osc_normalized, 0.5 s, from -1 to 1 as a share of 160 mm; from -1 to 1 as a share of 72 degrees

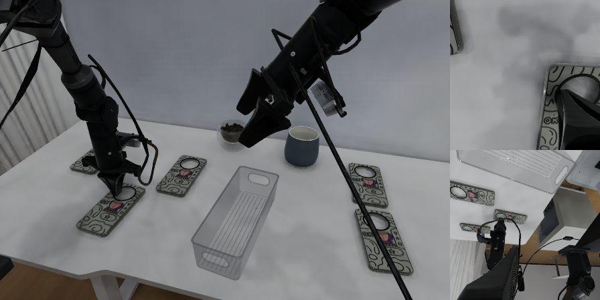R 279 -13 287, -13 57 -81, -97 -23 -1, 98. L 359 314 20, 1 0 -100, -4 -100 0, 0. Camera -158 -91 516, 82 21 -54, 25 -97 0

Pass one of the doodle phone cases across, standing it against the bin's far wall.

[-0.002, -0.003, -0.002, 0.000, 0.000, 0.000, -1.00, 0.022, 0.052, 0.051, -0.001, 0.002, 0.002, 1.00]
